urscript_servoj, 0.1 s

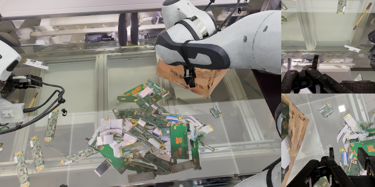R joints 13 -1 7 -126 -14 108 -51, 440 -206 233, -19 -31 -93, -96 27 10, 46. L joints 1 -63 9 -161 6 127 2, 350 362 388, 47 1 -88, -2 100 0, 88. Camera -68 42 950, 54 -5 -84, -9 -100 0
servoj([0.2187, -0.0206, 0.1273, -2.1991, -0.2412, 1.8834, -0.8970]) # right
rq_move(122) # right
servoj([0.0097, -1.0945, 0.1614, -2.8083, 0.1058, 2.2091, 0.0268]) # left
rq_move(0) # left

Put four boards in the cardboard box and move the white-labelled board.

servoj([0.2704, -0.1419, 0.1841, -2.4033, -0.2621, 1.9765, -0.8325]) # right
